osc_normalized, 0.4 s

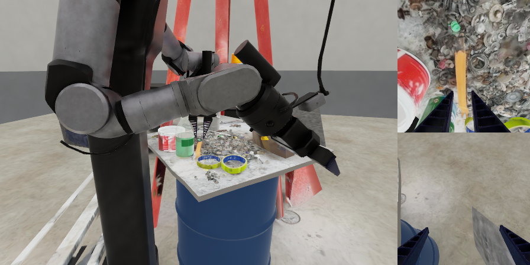R 441 -232 104, 79 10 -60, 14 -99 2, 103. L 198 140 56, -3 0 -100, 99 -16 -2, 28. Camera 129 -661 314, 8 95 -29, 100 -8 0

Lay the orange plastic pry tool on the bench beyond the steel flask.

[0.000, 0.000, 0.000, 0.000, 0.000, 0.000, -1.00, 0.003, -0.006, -0.022, -0.001, -0.014, -0.023, 0.44]
